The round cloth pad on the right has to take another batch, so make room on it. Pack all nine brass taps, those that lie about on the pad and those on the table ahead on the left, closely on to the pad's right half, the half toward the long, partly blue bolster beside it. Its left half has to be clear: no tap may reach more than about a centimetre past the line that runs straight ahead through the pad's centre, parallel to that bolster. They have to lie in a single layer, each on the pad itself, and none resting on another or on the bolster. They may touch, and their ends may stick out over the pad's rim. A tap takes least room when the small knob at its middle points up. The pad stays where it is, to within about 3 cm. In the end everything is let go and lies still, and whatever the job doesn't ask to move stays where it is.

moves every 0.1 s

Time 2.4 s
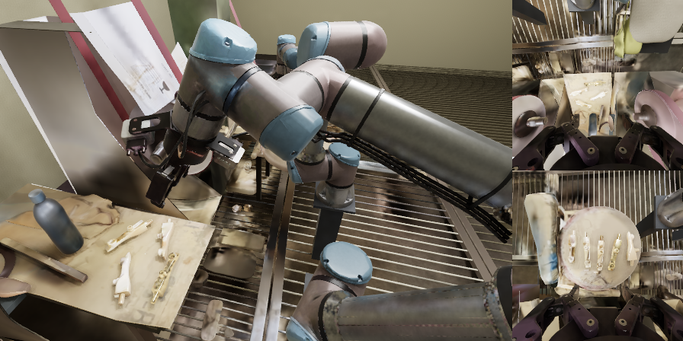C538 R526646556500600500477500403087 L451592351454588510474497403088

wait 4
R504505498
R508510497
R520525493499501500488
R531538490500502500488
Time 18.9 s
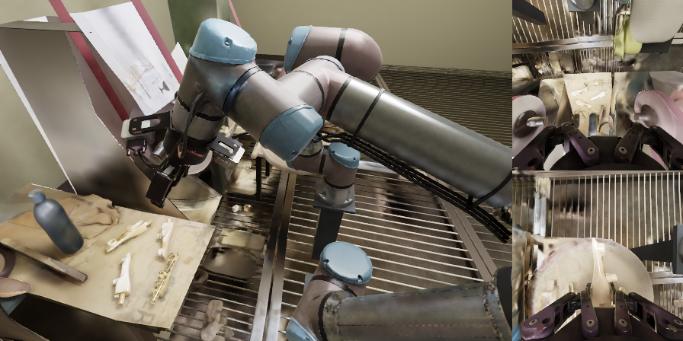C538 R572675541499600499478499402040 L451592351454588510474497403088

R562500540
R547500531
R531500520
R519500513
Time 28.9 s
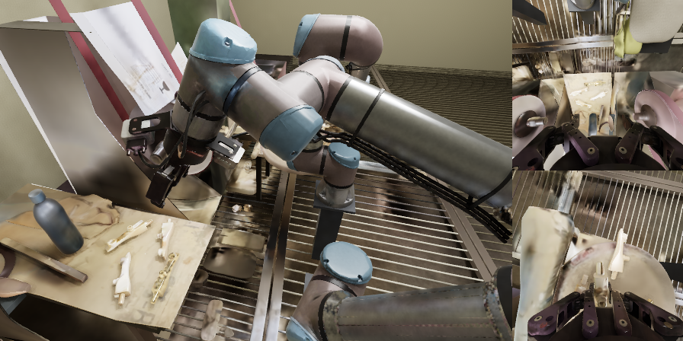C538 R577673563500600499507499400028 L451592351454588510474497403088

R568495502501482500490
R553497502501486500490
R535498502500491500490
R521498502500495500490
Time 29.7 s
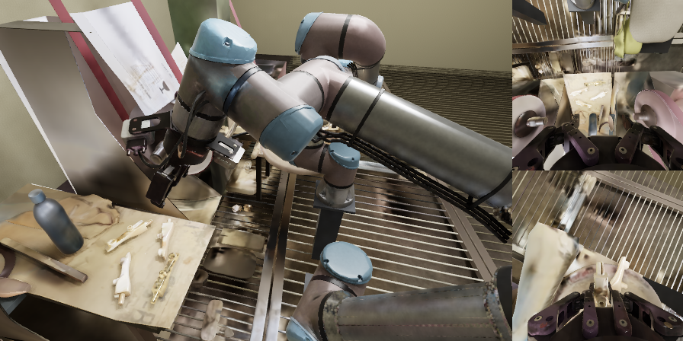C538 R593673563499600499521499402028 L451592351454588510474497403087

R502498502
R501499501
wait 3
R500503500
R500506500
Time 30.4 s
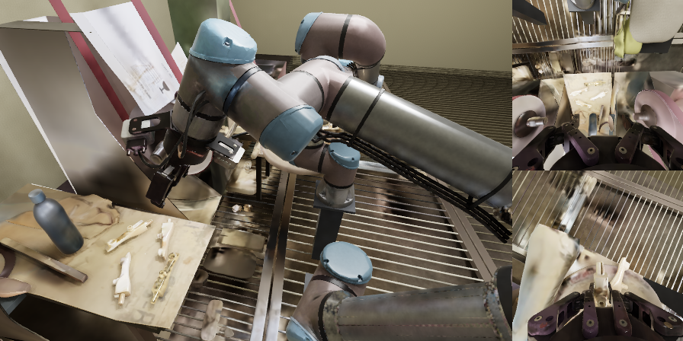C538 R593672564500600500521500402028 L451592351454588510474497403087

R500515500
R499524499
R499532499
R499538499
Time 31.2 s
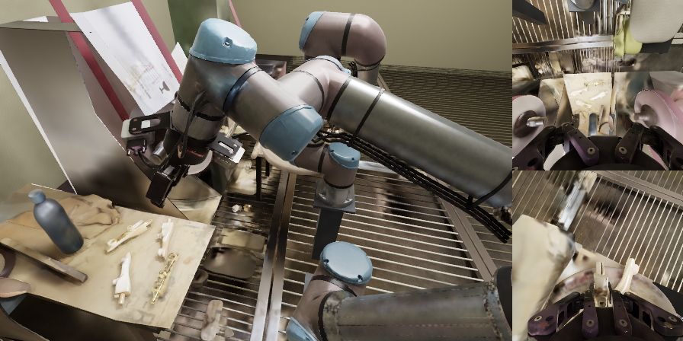C538 R593684564500600500521500402028 L451592351454588510474497403087

R499514498
R499509499
R499506499500500500514
R499503499500500500507
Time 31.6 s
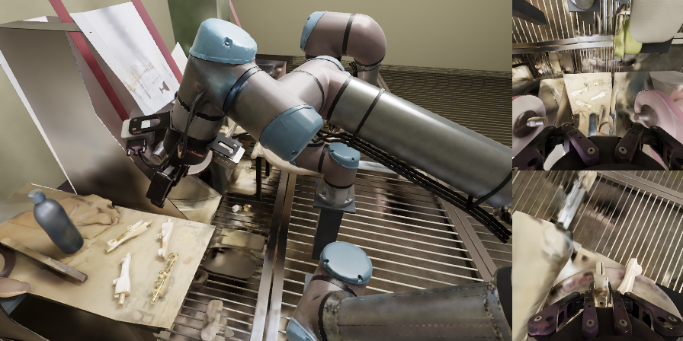C538 R593687564500600500521500402028 L451592351454588510474497403087

R499502499500500500507
R499502498500500500507
R499502498
R499501498
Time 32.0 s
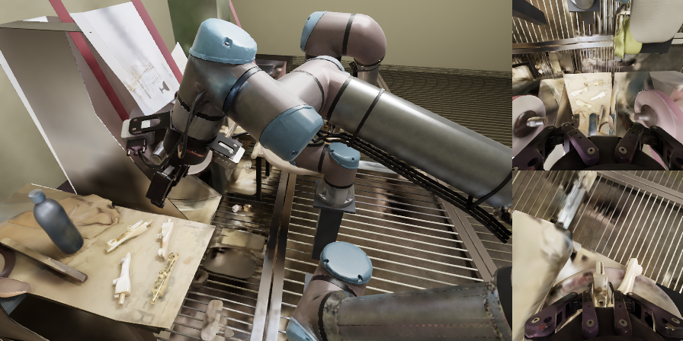C538 R593687564500600500521500402034 L451592351454588510474497403087

hold
hold
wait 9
R500494501
R500489501
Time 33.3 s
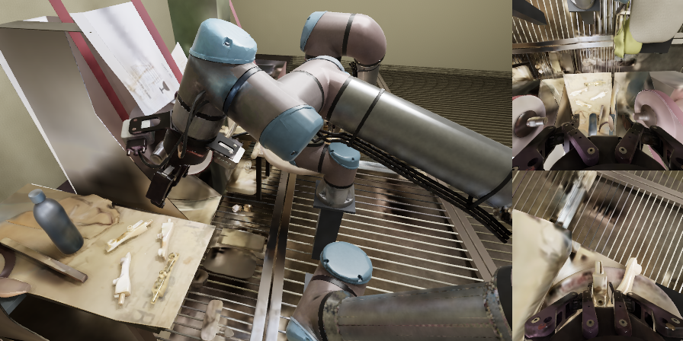C538 R593687564500600500521500402034 L451592351454588510474497403087

R500473501
R500458500
R485455508500511500500
R471456515500522500500
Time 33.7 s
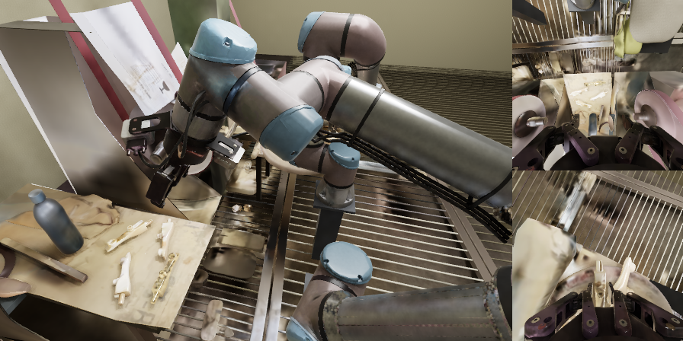C538 R592679564500600500518500402034 L451592351454588510474497403087

R449467526500537500510
R432479535500548500510
R428495537500545500514
R430508536500539500514
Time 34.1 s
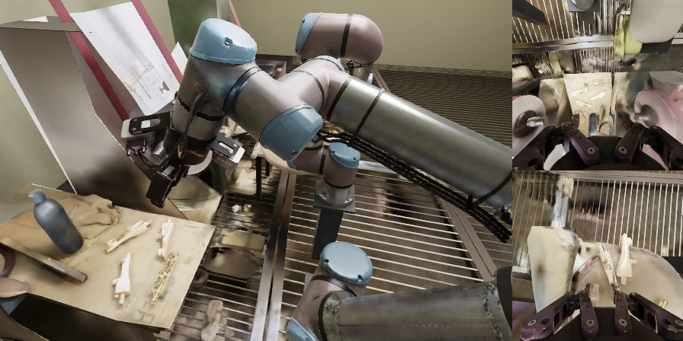C538 R579673572500600500485500401044 L451592351454588510474497403087

R444515528500527500506
R459518521500516500505
R474515513500509500500
R485511507500504500500
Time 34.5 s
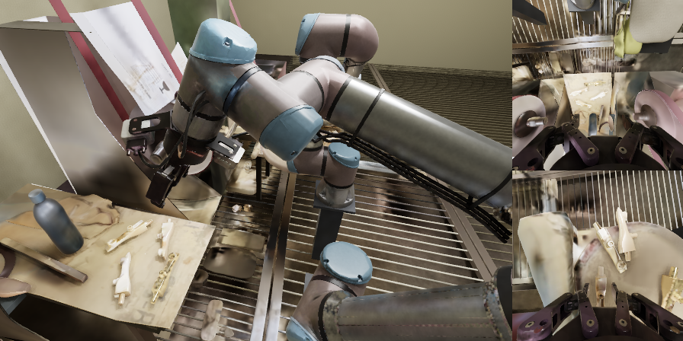C538 R568676577500600500468500405049 L451592351454588510474497403087

R492507503
R496504501
R498502501
R499502500
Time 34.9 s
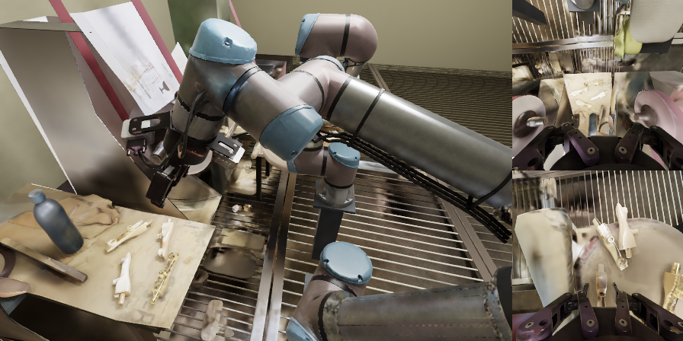C538 R566678578500600500467500406049 L451592351454588510474497403087

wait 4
R499503499
R499506499
R499515498
R498522497
R498526498
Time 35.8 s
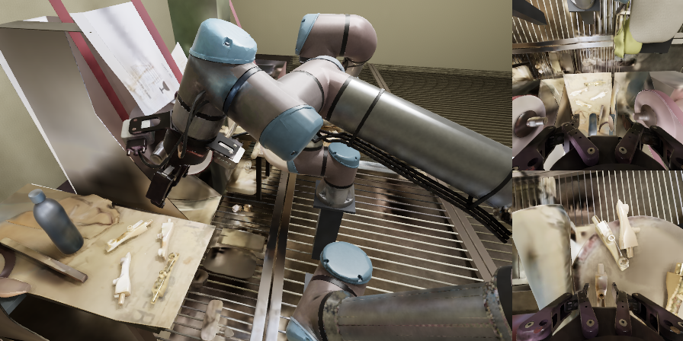C538 R566681578500600500467500406049 L451592351454588510474497403087

R499526498
R499523499
R500518499
R500512499
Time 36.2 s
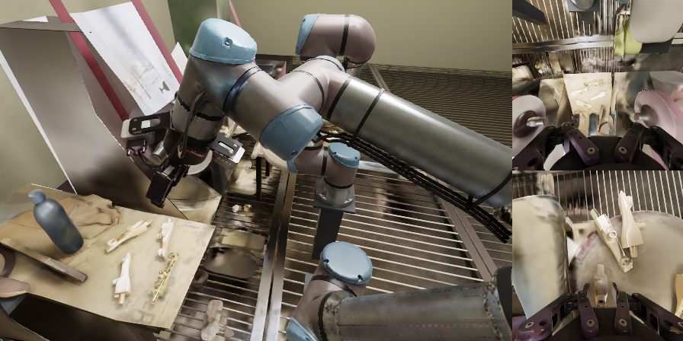C538 R566686577500600500467500406049 L451592351454588510474497403087

R500508499
R500504499500499500460
R500502500500499500460
R500501500500499500460
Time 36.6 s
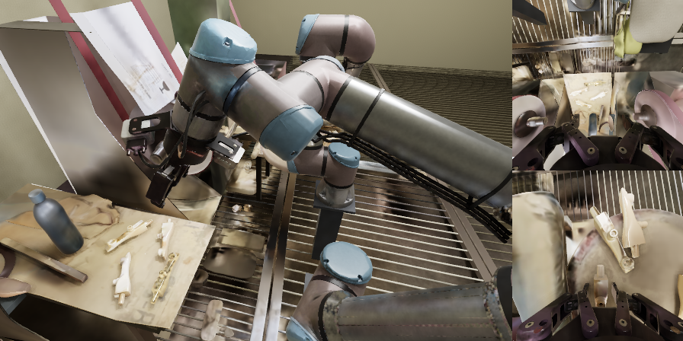C538 R566688577500600500467500406042 L451592351454588510474497403087

hold
R500500500500500500465
R500500500500500500472
R500500500500500500472
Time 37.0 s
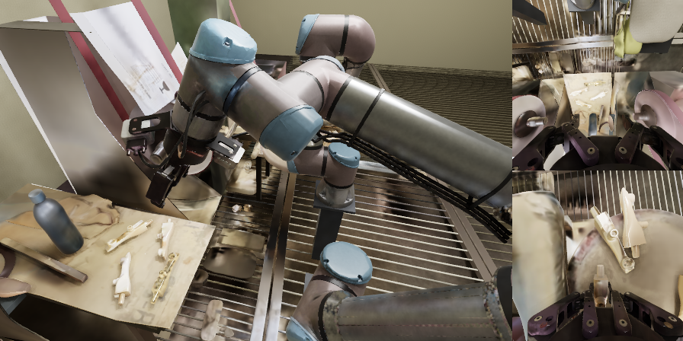C538 R566688577500600500468500405028 L451592351454588510474497403087

R500500500500500500472
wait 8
R500494500
R500488500
R499469498
R499452497500499500490
R494448475500496500490
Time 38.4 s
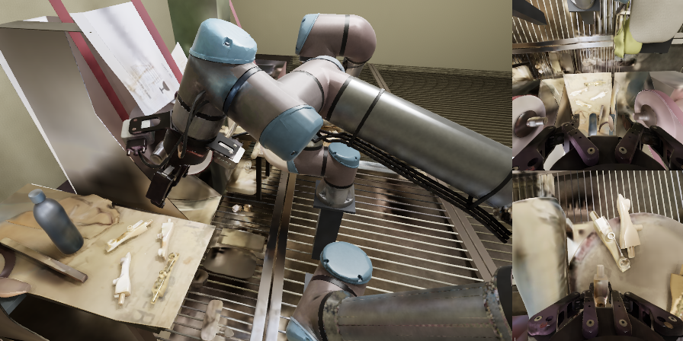C538 R565682576500600500468500405028 L451592351454588510474497403087

R488450453500493500490
R484464437500492500490
R482479427500492500490
R484489437500494500490
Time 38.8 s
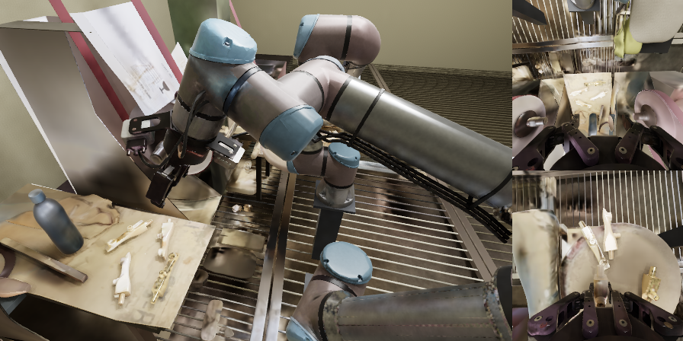C538 R562673563500600500473499404028 L451592351454588510474497403087

R487496449500495500490
R492499466500497500490
R495499479
R498499489
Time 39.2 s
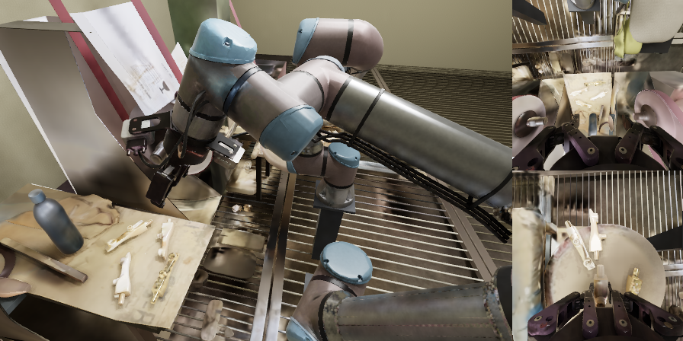C538 R560672554500600499476499403028 L451592351454588510474497403087

R499499495
R500499498
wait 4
R500503500
R500506500
R500515500
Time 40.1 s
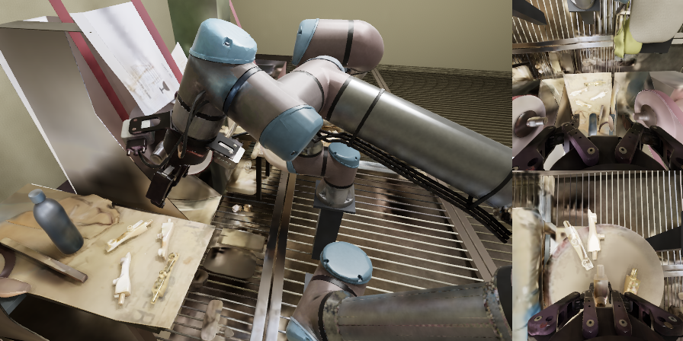C538 R560673553500600500477500403028 L451592351454588510474497403087

R500523500
R500532500
R500538500
R500536500
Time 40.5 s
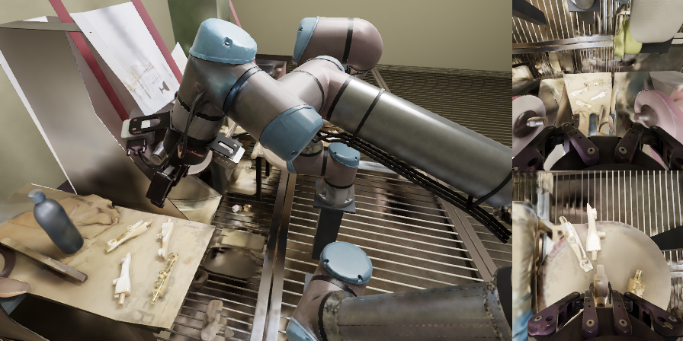C538 R560679553500600500477500403028 L451592351454588510474497403087

R500532500
R500526500
R500520500
R500514500
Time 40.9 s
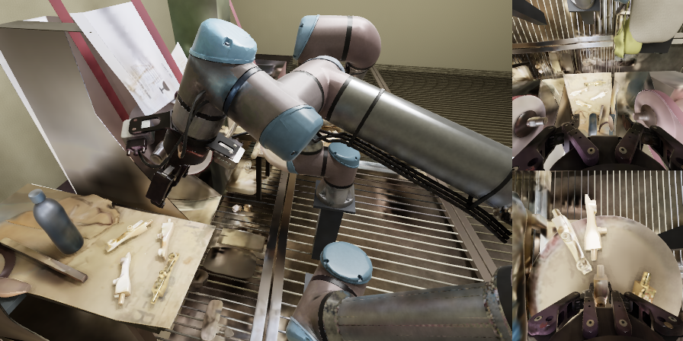C538 R560686553500600500477500403028 L451592351454588510474497403087

R500509500
R500505500500500500514
R500503501500500500509
R500502501500500500509
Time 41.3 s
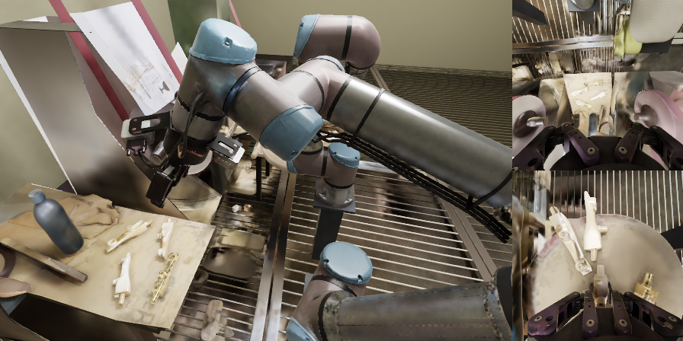C538 R560687553500600500477500403029 L451592351454588510474497403087

R500501501500500500509
R500501500500500500505
hold
hold
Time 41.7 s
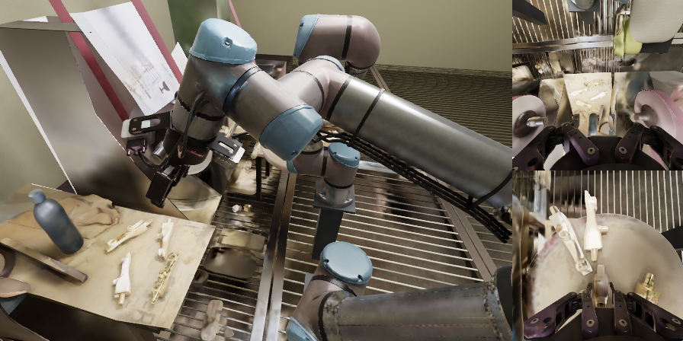C538 R560687553500600500477500403036 L451592351454588510474497403087

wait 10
R500494500
R500488500
R499471499
R499456499501502500500
R487457478501511500507
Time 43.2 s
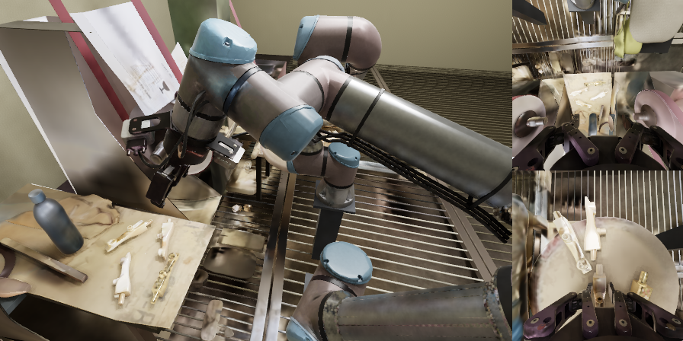C538 R559682552500600500476499403036 L451592351454588510474497403087

R475463457501519500507
R468479444500522500512
R464494436500522500512
R469504445500516500507
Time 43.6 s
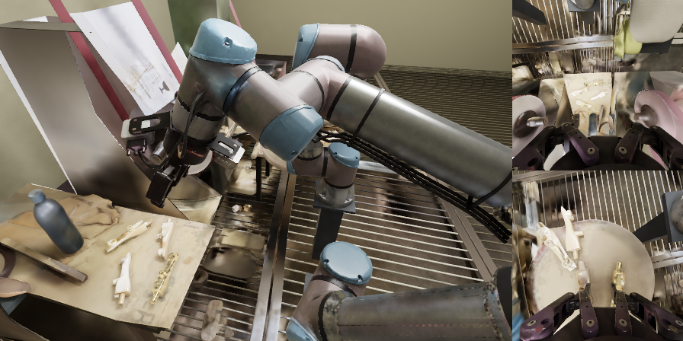C538 R553675541500600500461500408046 L451592351454588510474497403087

R476510457500510500506
R484509472500506500500
R491507483
R495504492
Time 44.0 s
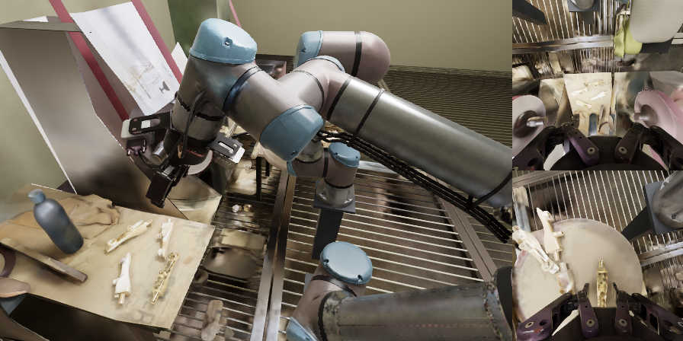C538 R549677533500600500455500411049 L451592351454588510474497403087

R497502496
R499501498
hold
hold
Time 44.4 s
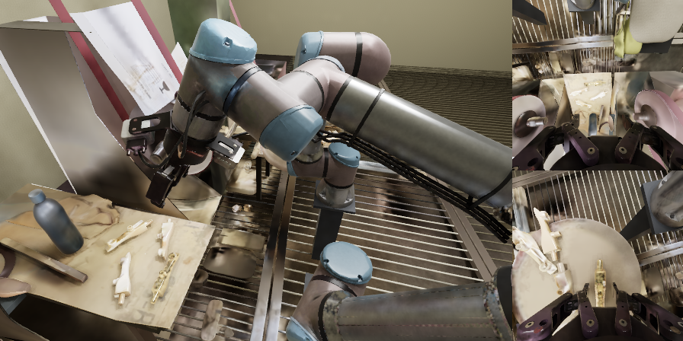C538 R548678532500600500454500411049 L451592351454588510474497403087

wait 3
R500503501
R500506500
R500515500500499500500
R499523499
R499526499
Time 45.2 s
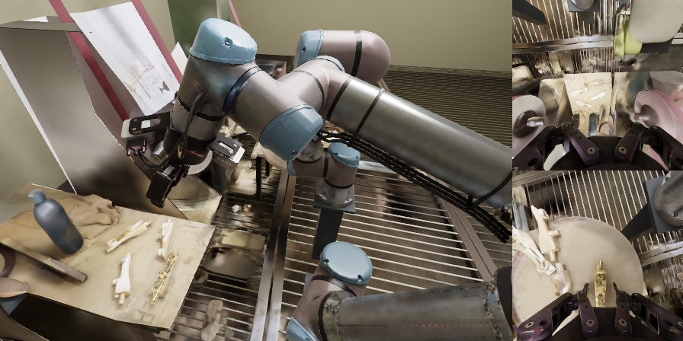C538 R548681532500600500455500411049 L451592351454588510474497403087

R499527499
R500523499
R500519499
R500513499
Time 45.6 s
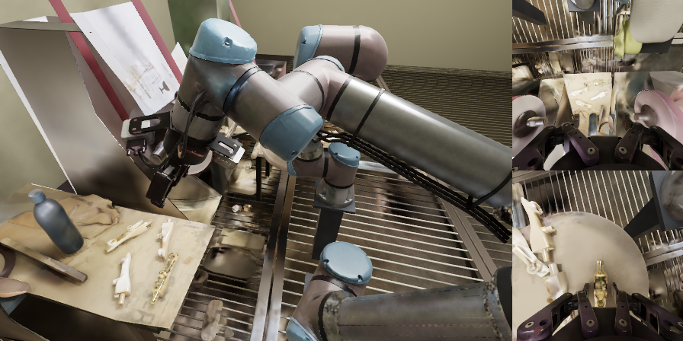C538 R548686531500600500455500411049 L451592351454588510474497403087

R500508500
R500504500500499500460
R500502500500499500460
R500501500500499500460
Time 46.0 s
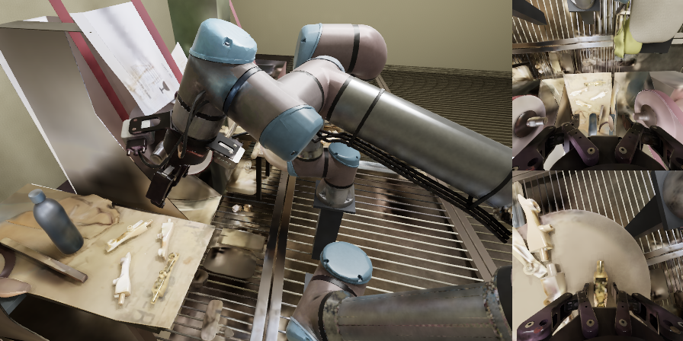C538 R548688531500600500455500411042 L451592351454588510474497403087

hold
R500501500499500500465
R500501499499500500472
R500500499499500500472
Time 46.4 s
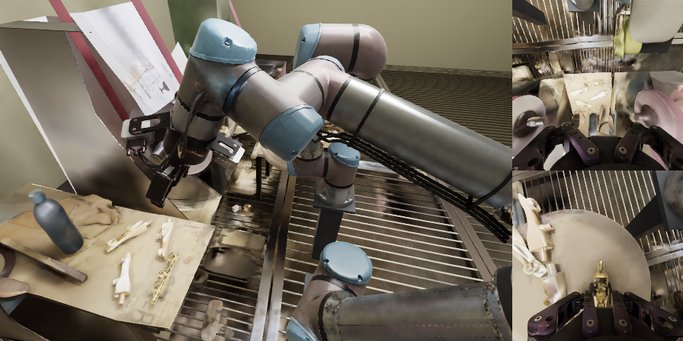C538 R548688531500600500456500410028 L451592351454588510474497403087

R500500499500500500472
hold
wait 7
R500493501
R500486501
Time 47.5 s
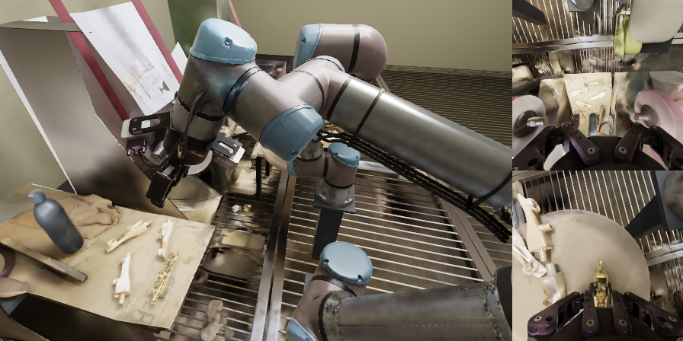C538 R548688531500600500456500410028 L451592351454588510474497403087

R501470502500508500490
R502455505500516500490
R507452513500535500490
R513454521500552500490
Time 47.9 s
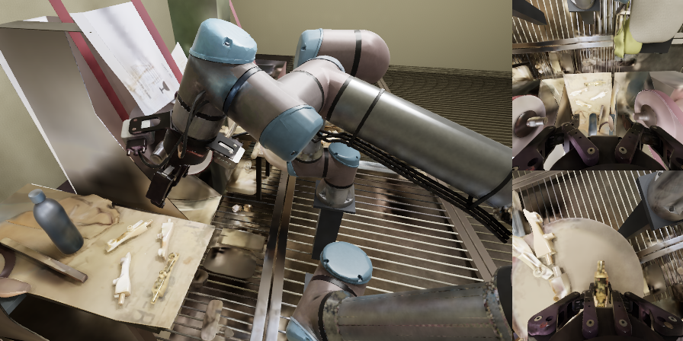C538 R549679532500600499444500417028 L451592351454588510474497403087

R519464531501566500490
R523473538501574500490
R528483546501579500490
R532490552501581500490
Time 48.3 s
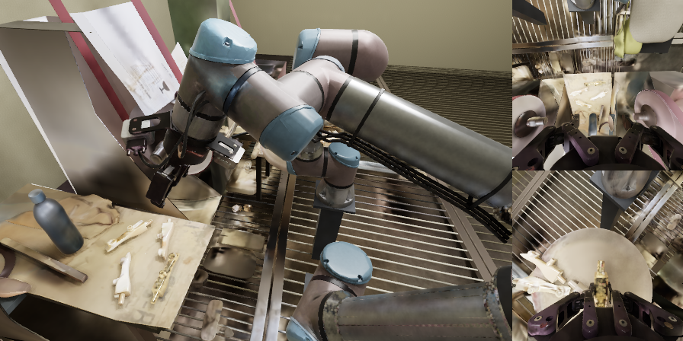C538 R553673540500600500408500461028 L451592351454588510474497403087

R535495557500582500490
R537497560500582500490
R539499562500582500490
R539500562501583500490
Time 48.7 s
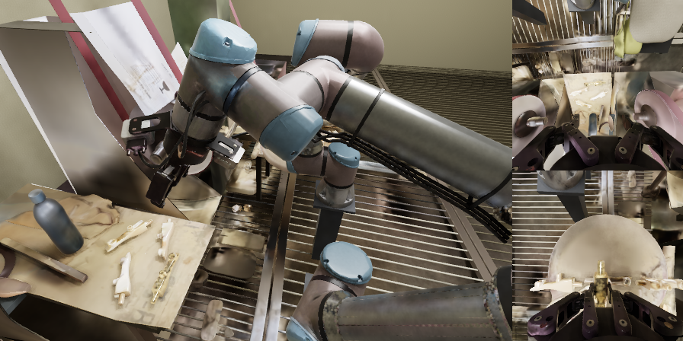C538 R562672553500600499404500528028 L451592351454588510474497403087

R540500563501583500490
R540500563501583499490
R537500559501577499490
R534500554500571500490
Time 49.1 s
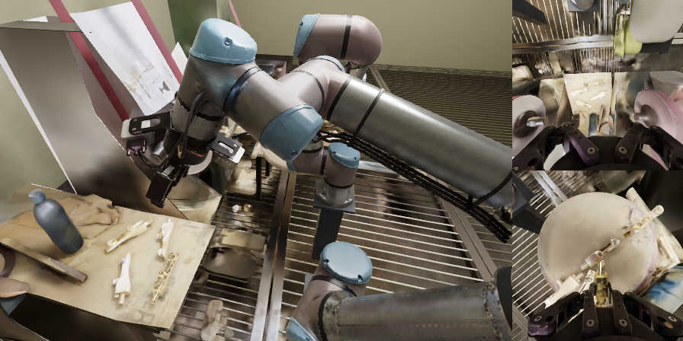C538 R571672567500600500443500582028 L451592351454588510474497403087

R527500544500557500490
R522499534500544500490
R514499523500528500490
R509499514501517500490
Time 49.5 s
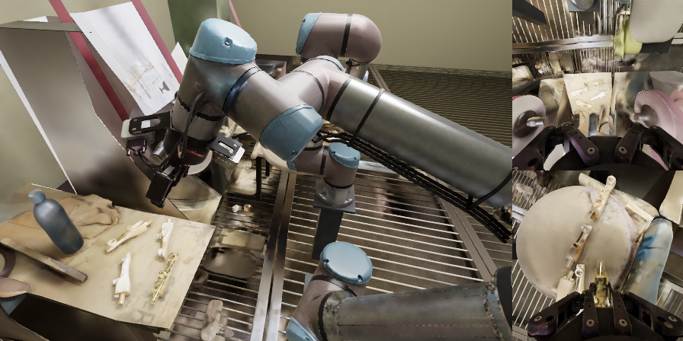C538 R576672576500600499480501598028 L451592351454588510474497403087

R505499509501509500490
R503499505501504500490
R502499504
R502499503
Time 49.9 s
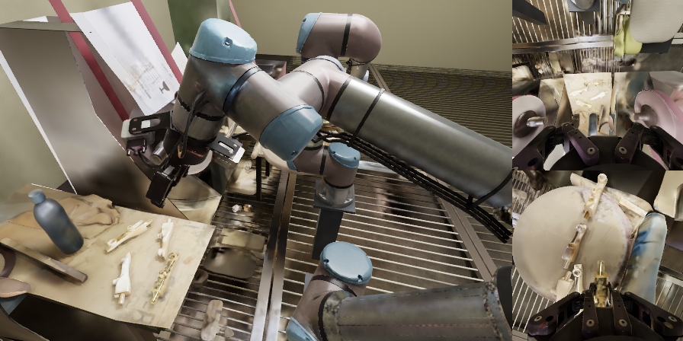C538 R577672577500600499485500599028 L451592351454588510474497403087

R501499503
R501499502
hold
hold
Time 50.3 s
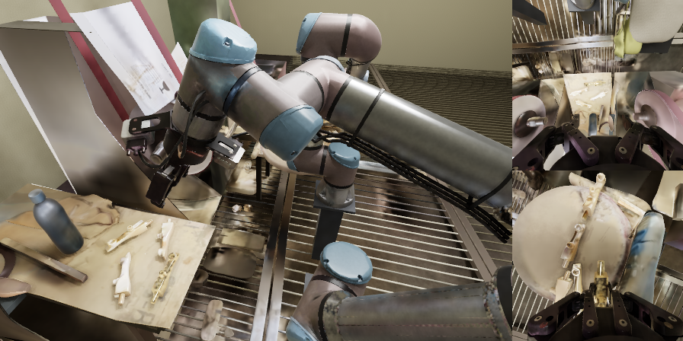C538 R577672578500600500486500599028 L451592351454588510474497403087

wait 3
R500503499
R500506499
R500515499
R500523499
R499532499
R499538499
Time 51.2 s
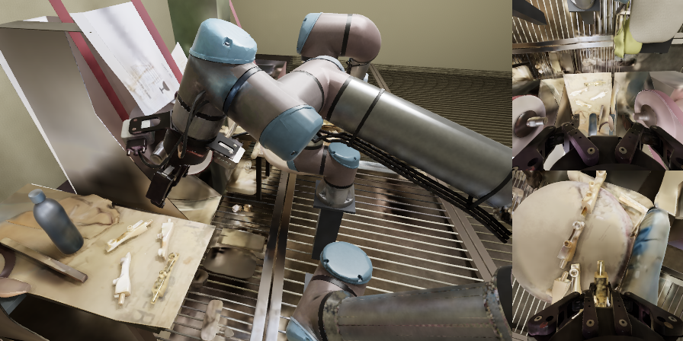C538 R577677578500600500485500599028 L451592351454588510474497403087

R499536499
R499533499
R499526498
R499521498
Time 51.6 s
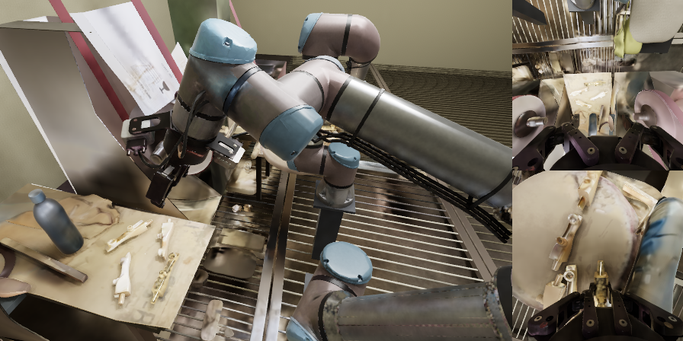C538 R577684578500600500485500599028 L451592351454588510474497403087

R499514498
R499509499
R499505499500501500514
R500503499500501500509
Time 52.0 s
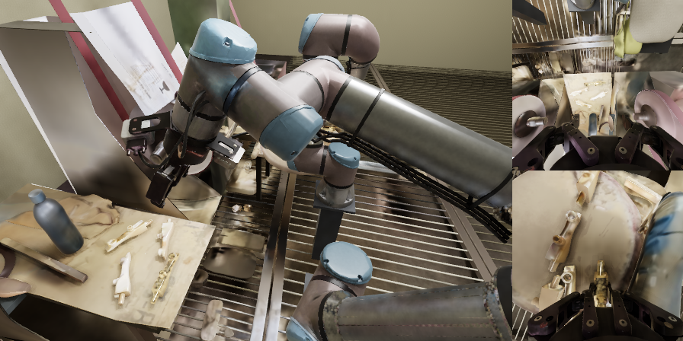C538 R577687578500600500485500599028 L451592351454588510474497403087

R499502499499500500509
R499502499499500500509
R499502499499500500505
R499501499
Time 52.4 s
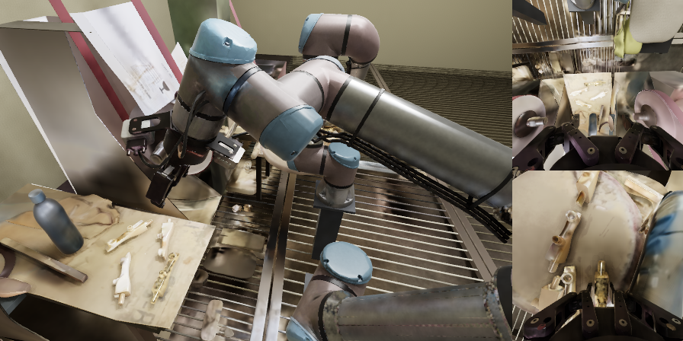C538 R577687578500600500486500599036 L451592351454588510474497403087

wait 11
R501493500 L505497496
R501486500 L509493492
R498467497500497500500 L521485482
R495450494500493500500 L531477474
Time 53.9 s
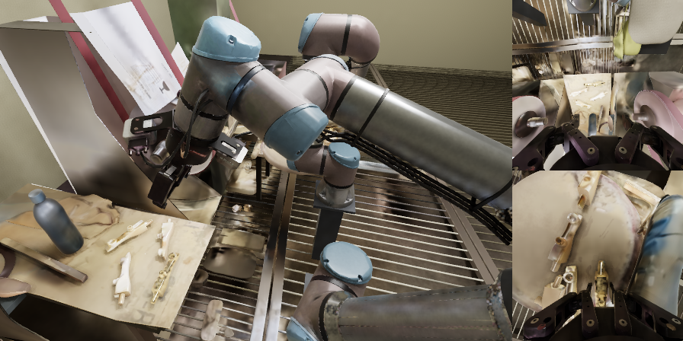C538 R577684577500600500485500599036 L453591350454588510474497403087

R477451474500478500500 L533476473
R460458455500464500500 L531478475
R443472436500454500500 L522484482
R431485422500448500500 L514490488
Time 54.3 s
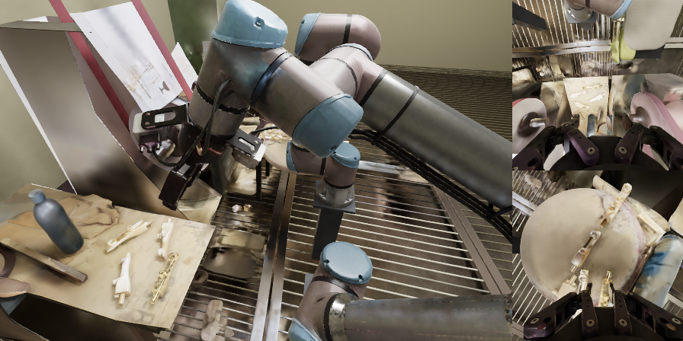C538 R569673569500600500461500592036 L460586344454588510474497403087

R425493414500446500500 L508494493
R422498410500445500500 L504497497
R421500408500445500500 L502498498
R420501407499445500500 L501498499
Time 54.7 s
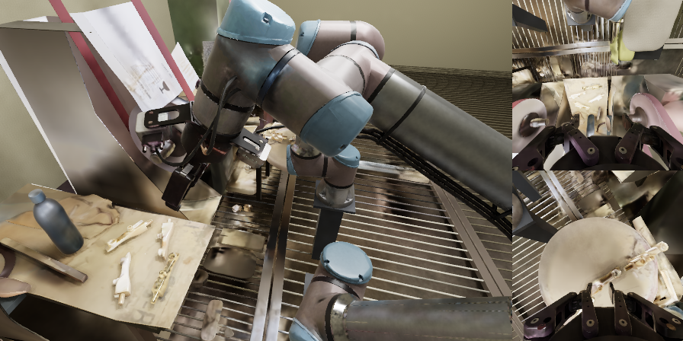C538 R550671548500600501425500566036 L462585343454588510474497403087

R421502407499445500500
R421502406499444500500
R422502405500443500504
R424502404500442500500
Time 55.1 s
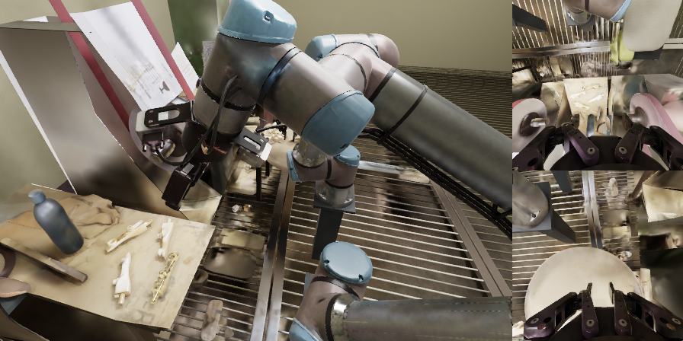C538 R531671526500600500403500525036 L462584342454588510474497403087

R426502403500440500505
R428502402500439499505
R431502399500442499500
R433502397500446499500
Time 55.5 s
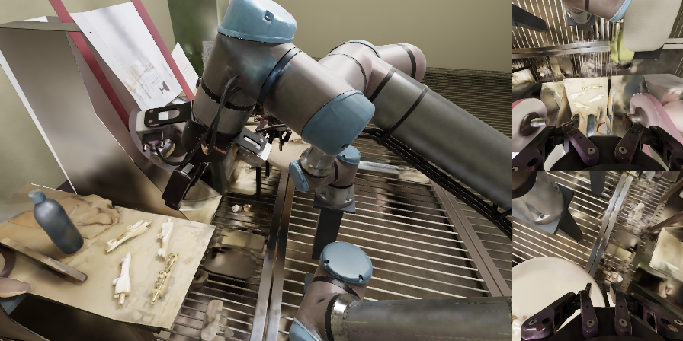C538 R513672503500600501403500476041 L462584342454588510474497403087

R437501395499448499500
R441501393499449500500
R445501391499449500500
R447500390500449500500
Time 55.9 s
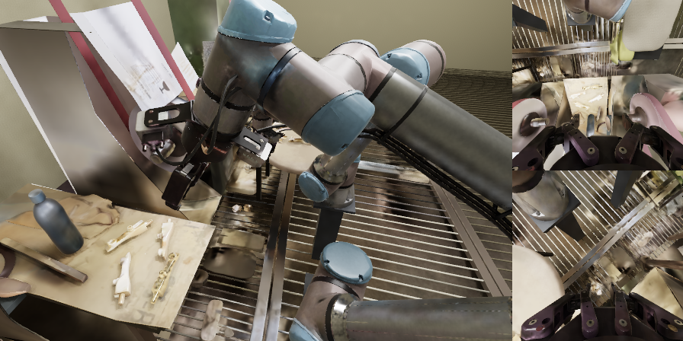C538 R500672481500600500419500442041 L462584342454588510474497403087

R448500389500450500500
R449501388500452500500
R450501388500448500500
R450501388500445500500
